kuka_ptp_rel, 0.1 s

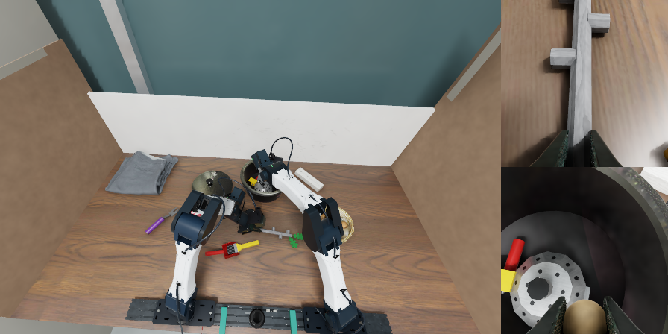R joints 30 130 116 -47 28 40, 514 -46 148, 60 -20 -77, -31 -95 1, 23. L joints -20 122 65 -20 48 73, 322 4 15, -11 -75 -65, -99 14 0, 14. Camera -84 45 882, 67 1 -74, 5 -100 2

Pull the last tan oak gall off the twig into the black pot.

R: PTP_REL {A1 0.02, A2 -0.01, A3 0.02, A4 0.04, A5 0.08, A6 0.10}
R: GRIP(41.8)
L: GRIP(0.0)
